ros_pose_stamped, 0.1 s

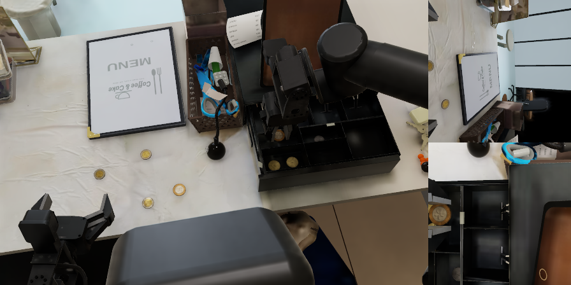R 445 -195 100, 0 0 -100, 1 -100 0, 27. L 354 224 136, 95 -15 -27, -15 -99 0, 107. Camera 7 -9 891, 48 -5 -88, -14 -99 -2
right_pose: {position: {x: 0.4446, y: -0.1947, z: 0.1004}, orientation: {x: -1.000, y: -0.004, z: -0.001, w: 0.001}}
right_gripper: {position: 0.0275}
left_pose: {position: {x: 0.3541, y: 0.2241, z: 0.1357}, orientation: {x: 0.794, y: -0.060, z: 0.604, w: 0.047}}
left_gripper: {position: 0.1066}

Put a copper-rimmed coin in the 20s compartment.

right_pose: {position: {x: 0.4462, y: -0.1946, z: 0.0931}, orientation: {x: -1.000, y: -0.005, z: 0.000, w: 0.001}}
right_gripper: {position: 0.0000}
